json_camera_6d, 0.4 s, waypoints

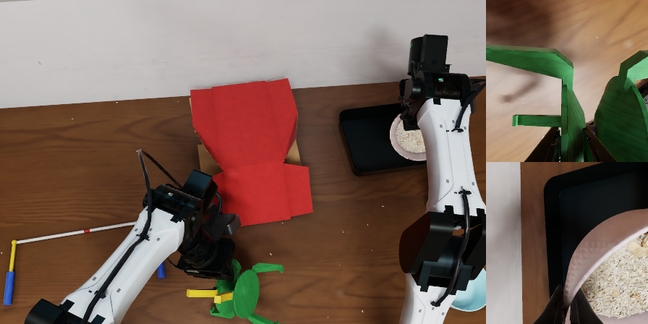R 378 -116 848, 37 -1 93, 7 100 -1, 5. L -31 222 764, 45 65 62, 84 -7 -54, 14. Camera 896, -1 -47 -88
{"right": {"position": [0.378, -0.116, 0.848], "rotation": [0.924, -0.070, -0.375, 0.070, 0.997, -0.012], "gripper": 0.005}, "left": {"position": [-0.031, 0.222, 0.764], "rotation": [0.307, -0.761, 0.571, 0.838, -0.068, -0.541], "gripper": 0.014}}

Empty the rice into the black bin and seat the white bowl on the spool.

{"right": {"position": [0.408, -0.161, 0.856], "rotation": [0.861, 0.308, -0.404, -0.189, 0.933, 0.307], "gripper": 0.000}, "left": {"position": [-0.030, 0.222, 0.763], "rotation": [0.302, -0.761, 0.575, 0.843, -0.069, -0.534], "gripper": 0.000}}
